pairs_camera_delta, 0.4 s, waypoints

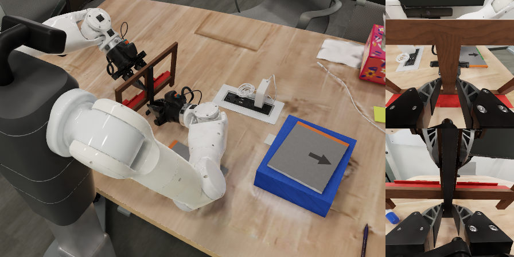R -138 -77 1351, -77 -23 59, 59 -60 54, 15. L -150 -140 1293, 65 75 14, -59 61 -54, 26. Camera 1009, 0 -67 -74

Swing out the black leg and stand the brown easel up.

R: position x=+45 y=+20 z=-26 rotation rx=-10.4 ry=+10.7 rz=-10.1 grip=-15 | L: position x=+0 y=+0 z=+0 grip=-26
